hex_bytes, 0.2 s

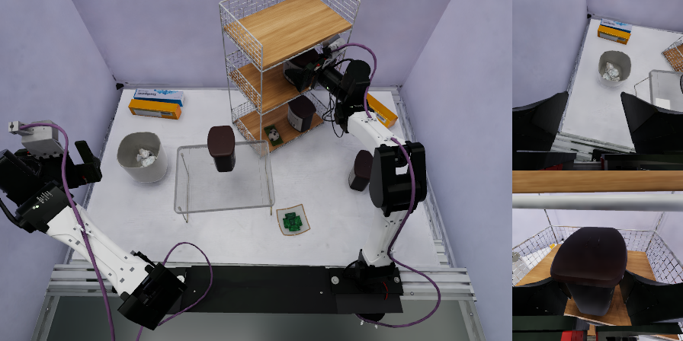R 116 631 715, -69 -14 71, 71 0 70, 74. L -444 626 379, -15 42 90, 99 0 16, 89. Camera 940, -1 87 49, 100 2 0

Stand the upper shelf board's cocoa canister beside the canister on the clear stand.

87F803810800800800A3C800800800800800800061
